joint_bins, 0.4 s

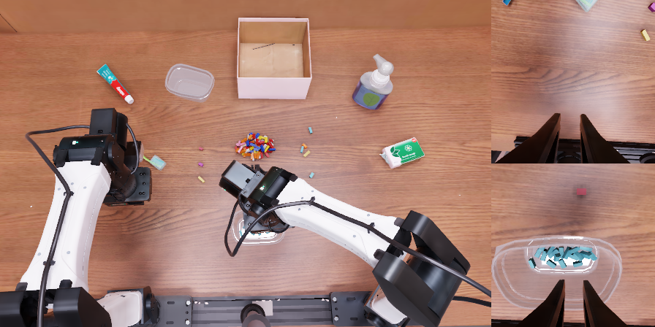R joints 52 99 65 -56 0 48, 186 -16 72, 0 0 -100, 7 -100 0, 16. L joints 3 82 63 -72 0 0, 229 260 140, -1 -1 -100, 5 -100 1, 19. Camera 24 31 909, 34 0 -94, -2 -100 0

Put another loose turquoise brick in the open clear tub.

128 128 127 129 127 127 45 128 128 128 128 128 128 55
